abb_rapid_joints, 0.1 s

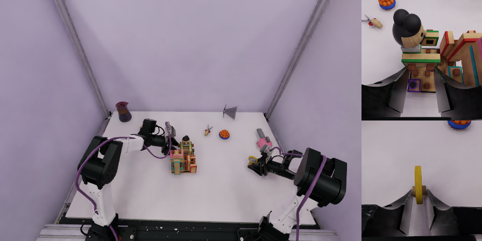R joints -34 102 44 -15 -67 -73, 325 -347 37, 59 72 -37, 78 -63 0, 24. L joints -18 111 66 3 61 39, 382 44 99, 7 -95 -30, -100 -7 0, 45. Camera -126 16 825, 70 2 -71, 2 -100 -1
T_ROB_R: MoveAbsJ [-33.6,102.5,44.2,-15.2,-67.1,-73.4], vmax, fine, tool0;
T_ROB_R: g_MoveTo 24.0;
T_ROB_L: MoveAbsJ [-17.7,110.6,66.1,3.2,61.3,38.6], vmax, fine, tool0;
T_ROB_L: g_MoveTo 44.7;

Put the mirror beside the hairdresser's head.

T_ROB_R: MoveAbsJ [-26.0,96.9,44.9,-15.1,-66.0,-70.0], vmax, fine, tool0;
T_ROB_R: g_MoveTo 0.0;
T_ROB_L: MoveAbsJ [-17.7,112.0,66.0,2.1,59.4,38.3], vmax, fine, tool0;
T_ROB_L: g_MoveTo 0.0;
